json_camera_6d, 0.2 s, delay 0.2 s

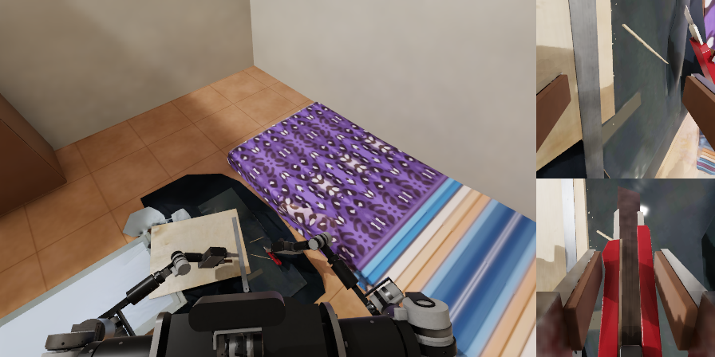R 15 383 1314, -66 31 69, 76 27 60, 27. L -181 414 1292, 77 21 60, 58 -61 -54, 59. Camera 1352, -2 -62 -79
{"right": {"position": [0.015, 0.383, 1.314], "rotation": [0.001, -0.912, 0.409, 0.755, 0.269, 0.598], "gripper": 0.027}, "left": {"position": [-0.181, 0.414, 1.292], "rotation": [-0.256, -0.762, 0.594, 0.581, -0.613, -0.535], "gripper": 0.059}}

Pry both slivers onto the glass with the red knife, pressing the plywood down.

{"right": {"position": [0.024, 0.419, 1.302], "rotation": [-0.266, -0.953, 0.147, 0.679, -0.077, 0.730], "gripper": 0.000}, "left": {"position": [-0.181, 0.414, 1.292], "rotation": [-0.256, -0.763, 0.594, 0.582, -0.612, -0.535], "gripper": 0.060}}
